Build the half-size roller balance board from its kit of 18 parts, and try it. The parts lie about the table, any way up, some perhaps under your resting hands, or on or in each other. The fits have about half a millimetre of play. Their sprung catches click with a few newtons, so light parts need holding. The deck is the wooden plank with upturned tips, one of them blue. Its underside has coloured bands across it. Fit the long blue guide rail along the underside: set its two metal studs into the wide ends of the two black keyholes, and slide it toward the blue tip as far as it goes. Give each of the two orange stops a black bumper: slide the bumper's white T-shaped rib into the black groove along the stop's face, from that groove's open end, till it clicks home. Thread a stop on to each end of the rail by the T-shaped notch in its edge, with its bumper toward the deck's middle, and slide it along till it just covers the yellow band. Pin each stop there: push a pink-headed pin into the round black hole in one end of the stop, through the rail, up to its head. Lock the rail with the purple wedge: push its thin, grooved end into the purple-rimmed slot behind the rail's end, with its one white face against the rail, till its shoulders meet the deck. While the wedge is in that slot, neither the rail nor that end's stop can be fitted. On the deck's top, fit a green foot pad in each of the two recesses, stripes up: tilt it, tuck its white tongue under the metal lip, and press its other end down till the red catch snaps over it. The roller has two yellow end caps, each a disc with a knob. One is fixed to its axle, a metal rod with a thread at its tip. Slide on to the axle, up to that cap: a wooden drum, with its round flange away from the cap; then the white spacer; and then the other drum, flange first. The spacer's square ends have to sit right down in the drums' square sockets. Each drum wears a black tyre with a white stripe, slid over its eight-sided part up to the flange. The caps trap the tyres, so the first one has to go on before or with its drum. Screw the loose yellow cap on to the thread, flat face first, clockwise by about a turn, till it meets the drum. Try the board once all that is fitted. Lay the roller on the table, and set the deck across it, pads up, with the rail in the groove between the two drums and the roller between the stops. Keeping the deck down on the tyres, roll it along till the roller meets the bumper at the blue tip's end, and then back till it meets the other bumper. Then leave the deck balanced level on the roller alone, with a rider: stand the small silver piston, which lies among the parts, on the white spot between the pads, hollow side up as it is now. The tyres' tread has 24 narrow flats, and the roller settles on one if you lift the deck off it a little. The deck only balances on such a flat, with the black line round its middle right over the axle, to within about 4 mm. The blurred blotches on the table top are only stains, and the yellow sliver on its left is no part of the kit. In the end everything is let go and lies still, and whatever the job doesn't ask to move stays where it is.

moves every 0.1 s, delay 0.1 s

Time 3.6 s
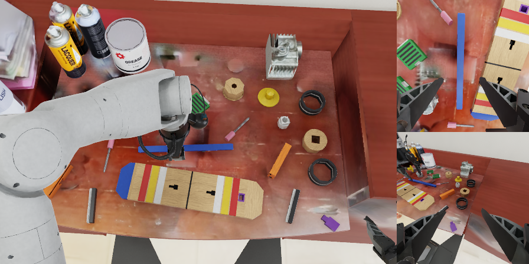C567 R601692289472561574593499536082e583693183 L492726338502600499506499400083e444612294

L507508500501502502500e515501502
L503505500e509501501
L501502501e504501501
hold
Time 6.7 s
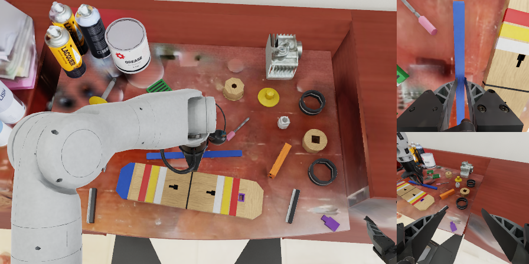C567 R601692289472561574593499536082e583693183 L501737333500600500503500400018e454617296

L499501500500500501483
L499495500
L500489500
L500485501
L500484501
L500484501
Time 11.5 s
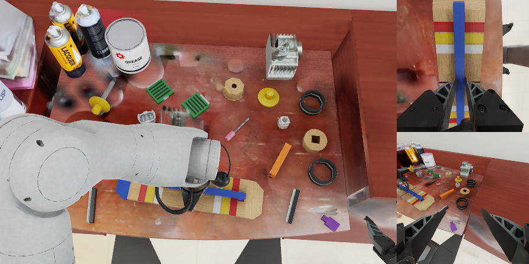C567 R601692289472561574593499536082e583693183 L501730308499600500485500401018e455602287

L498502501
L498502501
L498503502
L499504502
L499506501
L499506501
L499506501
L499506501
L499506501
L499506501
L499506501
L499506501
L499506501
L499506501
L499506501
L499506501
L499506501
L499506501
L499506501
L499500501
L499494501
L499495501
L499496501
hold
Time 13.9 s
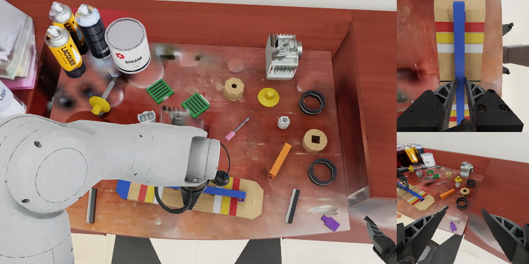C567 R601692289472561574593499536082e583693183 L501729308499600500485500401018e455602287

hold
hold
hold
L501500500
L502501499
L502501499
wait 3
L500502500
L500503500
L500503500
L500503501
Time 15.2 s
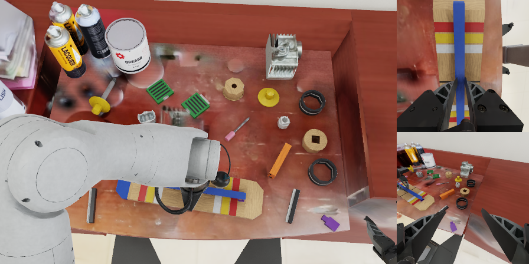C567 R601692289472561574593499536082e583693183 L501729308499600500485500401018e455602287

L499502501
L498502501
L497502501
L497503501
L498504501
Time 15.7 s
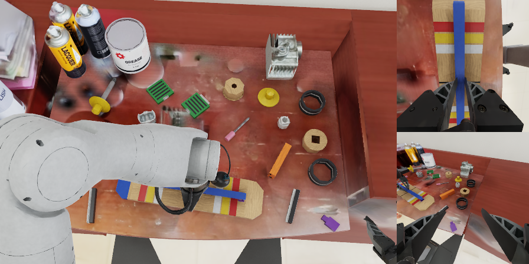C567 R601692289472561574593499536082e583693183 L501730308500600500485500401018e455602287

L498505501
L498506501
L498506501
L498506501
L498506501
L498506501
L498506501
L498506501
L498505501
L498505501
L498505501
L498505501
L498505501
L498505501
L498505501
L498499501
L498493501
L498494501
L499496501
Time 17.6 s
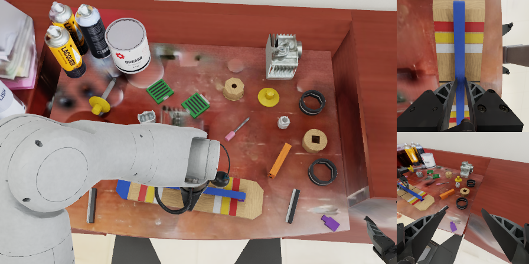C567 R601692289472561574593499536082e583693183 L501729308499600500485500401018e455602287

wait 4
L501501500
L501502500
L502502500
L502502500
hold
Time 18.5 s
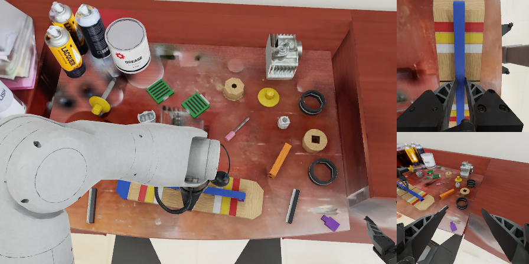C567 R601692289472561574593499536082e583693183 L501729308499600500485500401018e455602287

hold
hold
L500501501
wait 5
L500501501
L500502500
L500503500
L500503499
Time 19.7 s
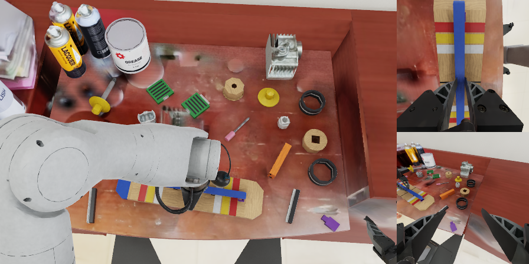C567 R601692289472561574593499536082e583693183 L501730308499600500485500401018e455602287

L498502500
L497502500
L497502500
L497503500
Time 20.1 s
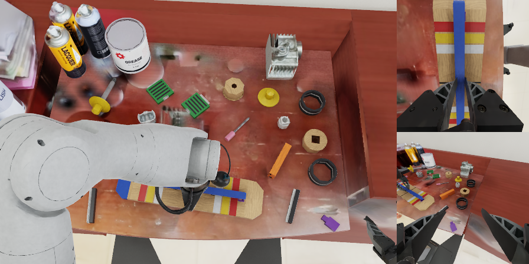C567 R601692289472561574593499536082e583693183 L501730308500600500485500401018e455603288

L498504500
L498505500
L498506500
L498506500
L498506500
L498506500
L498505500
L498505500
L498505500
L498505500
L498505500
L498505500
L498505500
L498504500
L498504500
L498504500
L498498500
L498492500
L498493500
L499497500
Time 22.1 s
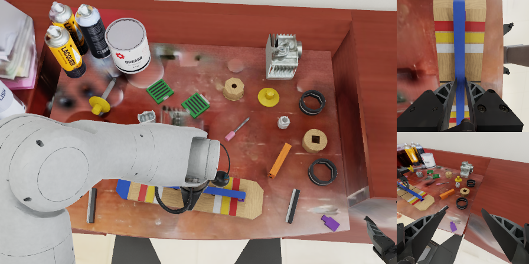C567 R601692289472561574593499536082e583693183 L501729308499600500485500401018e455602287

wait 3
L501500499
L501501499
L502502499
L502502499
hold
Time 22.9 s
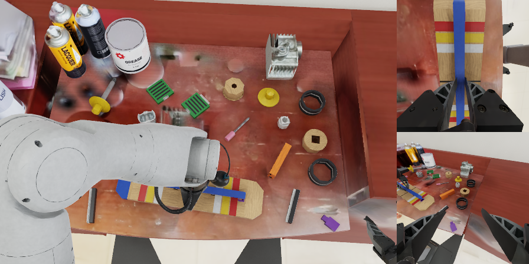C567 R601692289472561574593499536082e583693183 L501729308499600500485500401018e455602287

hold
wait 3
L500502500
L500503500
L500503500
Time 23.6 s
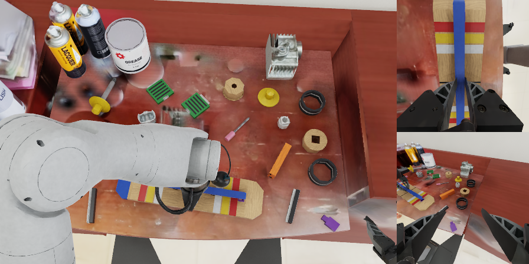C567 R601692289472561574593499536082e583693183 L501730308499600500485500401018e455602288

L500503500
L498502500
L497502500
L496502501
L497503501
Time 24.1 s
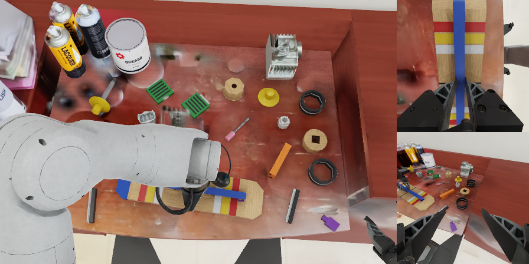C567 R601692289472561574593499536082e583693183 L502730308500600500485500401018e456603288

L497504500
L497505500
L498506500
L497506500
L497506500
L497506500
L497506500
L497506500
L497505500
L497505500
L497505500
L497505500
L497505500
L497505500
L497505500
L497505500
L497499500
L497493500
L497493500
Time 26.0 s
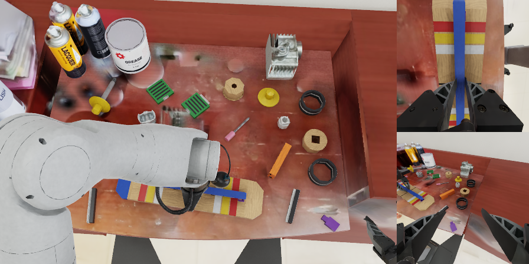C567 R601692289472561574593499536082e583693183 L501731308500600500485500401018e455603288

L499496501
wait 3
L500501499
L500502500
L500503500
L500504500
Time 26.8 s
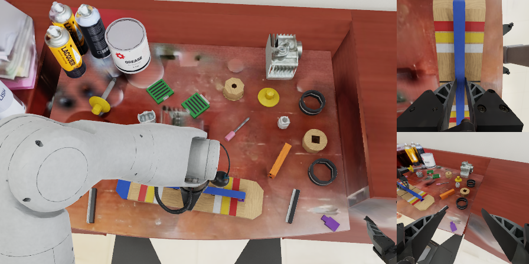C567 R601692289472561574593499536082e583693183 L501730308499600500485500401018e455602287

L500503500
L500503500
L500503501
L499504501
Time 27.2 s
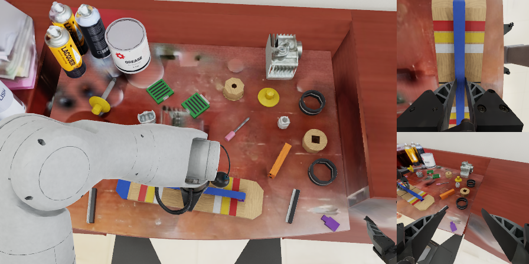C567 R601692289472561574593499536082e583693183 L501731308499600500485500401018e455603288

L499504501
L499503501
hold
hold
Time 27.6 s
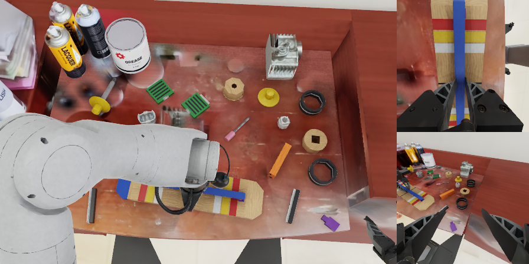C567 R601692289472561574593499536082e583693183 L501732308499600500485500401018e456604288

hold
hold
L500500500500500500514
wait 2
L500500500500500500492
L500500500500500500491
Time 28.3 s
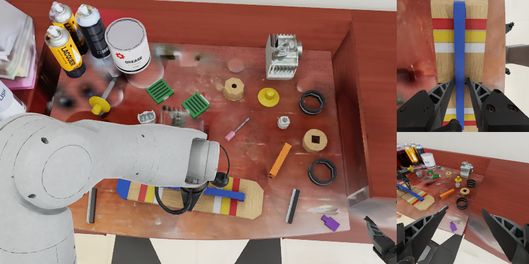C567 R601692289472561574593499536082e583693183 L501732308499600500485500401027e456604288

L500500500500500500495
hold
hold
hold
L500500500500500500478
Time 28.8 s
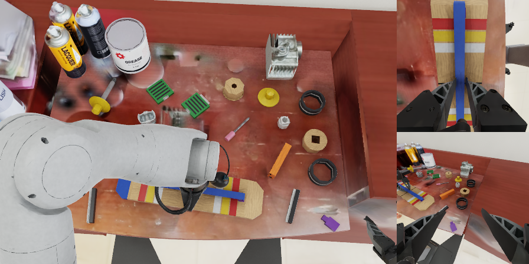C567 R601692289472561574593499536082e583693183 L501732308499600500485500401022e456604288

L500500500500500500478
L500500500500500500483
L500500500500500500483
L500500500500500500483
L499500500
L497500500
L496500500
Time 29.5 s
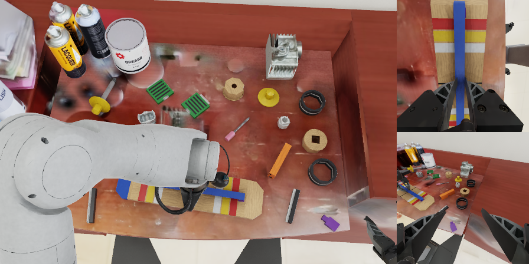C567 R601692289472561574593499536082e583693183 L501732308499600500485500401018e456604288

L495500501
L495500501
L495500501
L496500500
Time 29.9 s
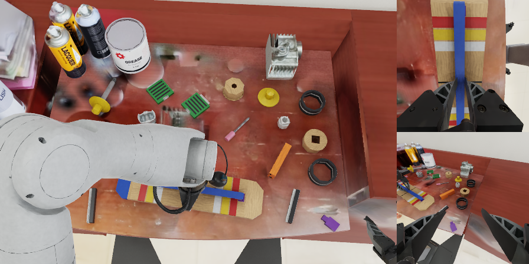C567 R601692289472561574593499536082e583693183 L500732308500600500485500401018e455604288

L496500500
L495500500
L495500500
L496500500
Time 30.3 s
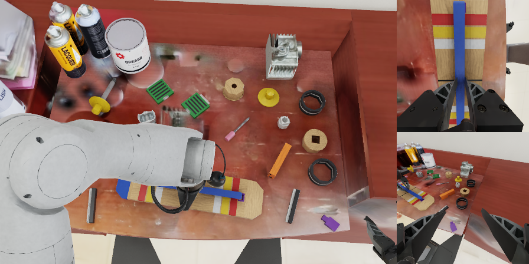C567 R601692289472561574593499536082e583693183 L499732309500600500485500401018e454603288

L496500500
L495500500
L495500500
L497500500
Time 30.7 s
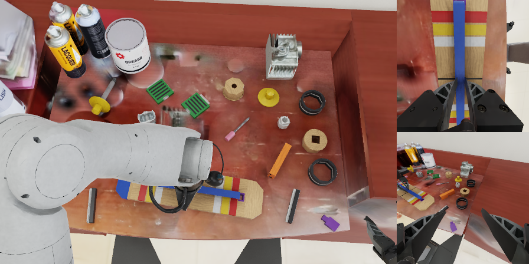C567 R601692289472561574593499536082e583693183 L498732309500600500485500401018e454603288

L498500500
L498500500
L498500500
L498500500
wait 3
R500500500500500500460 L499500500500500500514
R500500500500500500460 L499500500500500500512
